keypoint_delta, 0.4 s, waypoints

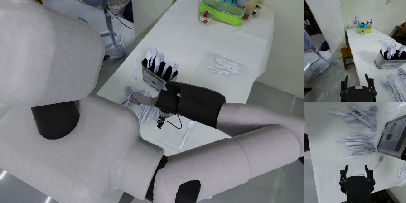R 49 758 384, 1 96 27, 43 -25 87, 70. L -252 693 704, 55 59 59, 75 -3 -66, 70. Camera 839, 0 85 52, 100 0 0

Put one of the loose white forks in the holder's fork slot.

R494513506521500471509507488
